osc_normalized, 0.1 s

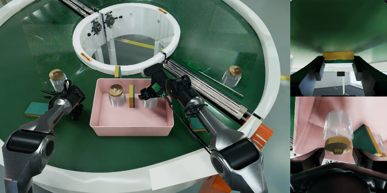R 529 -32 95, 55 34 -76, -53 85 0, 61. L 472 396 16, 16 69 -71, -97 23 1, 54. Camera 16 5 756, 58 -2 -81, -1 -100 2

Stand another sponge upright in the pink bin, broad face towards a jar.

[-0.002, 0.002, 0.001, 0.007, 0.007, 0.001, -1.00, 0.012, -0.025, 0.057, -0.021, -0.051, 0.006, -0.27]
